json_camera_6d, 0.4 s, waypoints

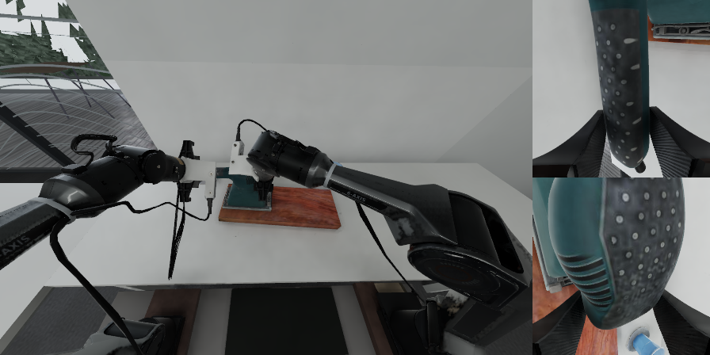R -6 -5 480, -4 18 98, 6 -98 18, 61. L -217 -15 468, -1 3 100, -2 100 -3, 37. Camera 526, 2 -68 -73
{"right": {"position": [-0.006, -0.005, 0.480], "rotation": [-0.998, -0.061, -0.026, 0.055, -0.982, 0.180], "gripper": 0.061}, "left": {"position": [-0.217, -0.015, 0.468], "rotation": [1.000, 0.023, 0.009, -0.022, 0.999, -0.033], "gripper": 0.037}}

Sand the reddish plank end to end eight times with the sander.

{"right": {"position": [-0.008, -0.004, 0.481], "rotation": [-0.996, -0.077, -0.045, 0.068, -0.981, 0.180], "gripper": 0.024}, "left": {"position": [-0.218, -0.013, 0.470], "rotation": [1.000, 0.003, 0.008, -0.002, 0.999, -0.040], "gripper": 0.000}}
